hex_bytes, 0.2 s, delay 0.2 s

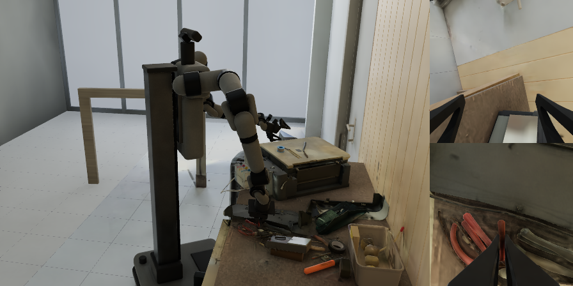R 175 867 1466, -6 93 35, 100 8 -3, 6. L 396 768 2267, 87 42 27, 48 -82 -30, 88. Base. Camera 906, 0 34 94, 100 0 0

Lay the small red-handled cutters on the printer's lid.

9448B95F48E5787848FFF800800800800800800053800800800
